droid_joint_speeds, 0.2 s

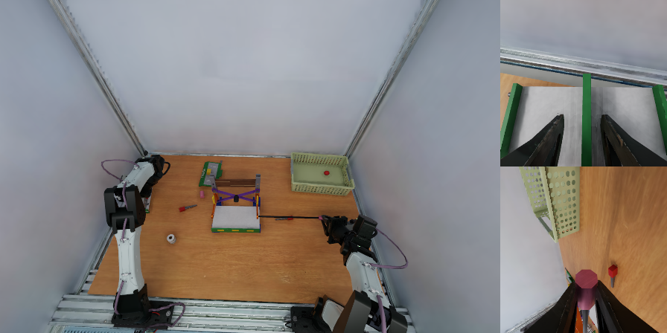R joints -26 69 30 -4 -37 72, 322 -348 122, 79 29 -54, -57 1 -82, 16. L joints 8 144 121 -72 -45 -93, 449 489 50, -15 70 -70, 98 18 -3, 35. Camera -51 -64 895, 63 2 -77, 3 -100 0

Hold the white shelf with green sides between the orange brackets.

[0.00, 0.00, 0.00, 0.00, 0.00, 0.00, 1.00, 0.04, -0.01, -0.08, 0.12, 0.01, 0.07, 0.64]
